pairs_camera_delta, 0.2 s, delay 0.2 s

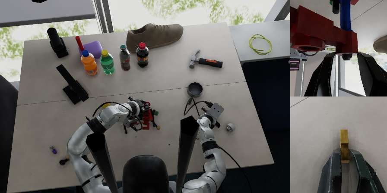R 341 71 1108, 59 -33 74, 74 60 -31, 10. L 4 35 955, 54 -14 83, -67 -66 33, 27. Camera 1047, -1 -44 -90

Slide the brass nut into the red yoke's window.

R: position x=-13 y=-10 z=-34 rotation rx=+3.3 ry=+3.8 rz=-11.8 grip=-10 | L: position x=+0 y=+0 z=+0 rotation rx=+0.0 ry=+0.0 rz=-0.1 grip=-27
